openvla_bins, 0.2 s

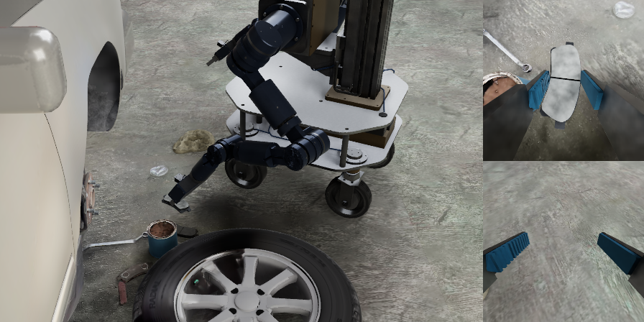R -127 -475 2704, -66 38 65, 46 -49 74, 92. L -220 129 1979, -47 50 73, 56 -46 68, 42. Base. Camera 1352, 0 -83 -56

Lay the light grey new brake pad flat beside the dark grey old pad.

128 128 128 128 128 128 254 140 130 164 128 129 127 0 128 128 128
